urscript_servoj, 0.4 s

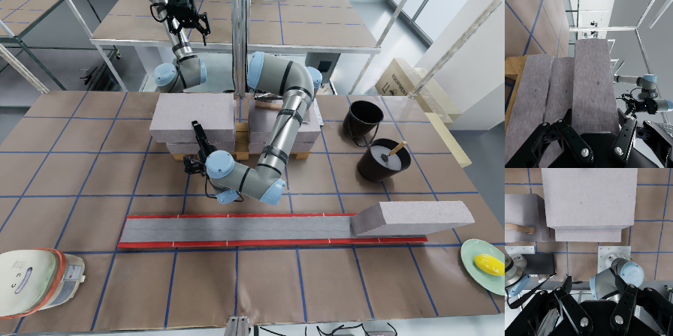R joints 120 -133 105 -64 -91 28, 81 -180 419, 0 0 -100, 2 -100 0, 89. L joints -114 -147 -43 -171 40 90, 382 -167 258, -90 -44 1, 1 0 100, 89. Camera 890 13 829, -50 5 -86, 3 100 4
servoj([2.0941, -2.3158, 1.8410, -1.1110, -1.5868, 0.4959]) # right
rq_move(0) # right
servoj([-1.9838, -2.5620, -0.7486, -2.9781, 0.6972, 1.5772]) # left
rq_move(0) # left

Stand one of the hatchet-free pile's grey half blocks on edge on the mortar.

servoj([2.0932, -2.3152, 1.8425, -1.1125, -1.5866, 0.4954]) # right
servoj([-1.9846, -2.5062, -0.7731, -2.8978, 0.6991, 1.5229]) # left
rq_move(109) # left
